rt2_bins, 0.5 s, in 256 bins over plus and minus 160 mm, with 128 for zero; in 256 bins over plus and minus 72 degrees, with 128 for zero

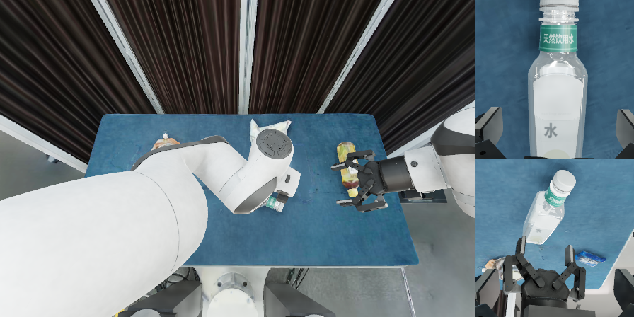R 403 -269 253, 0 70 -71, -100 0 0, 85. L 420 -75 113, 0 0 -100, -93 36 1, 85. Camera 233 -11 794, 40 1 -92, 3 -100 1

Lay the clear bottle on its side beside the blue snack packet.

0 128 128 128 128 128 128 0 130 133 70 128 128 128 0
